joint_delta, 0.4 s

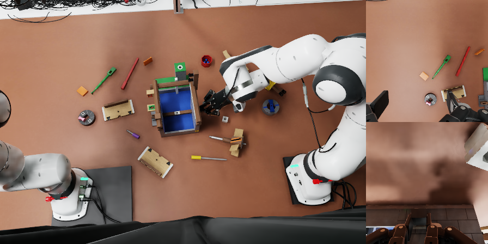R joints 29 23 17 -135 108 151 27, 318 -83 43, -6 71 -70, -100 -8 0, 24. L joints 2 1 -3 -87 0 91 2, 574 522 498, 6 -2 -100, -3 -100 1, 88. Camera -165 28 1171, 35 -1 -94, -6 -100 -1

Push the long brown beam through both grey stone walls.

R501499500499509502497510 L484468481443484522518447
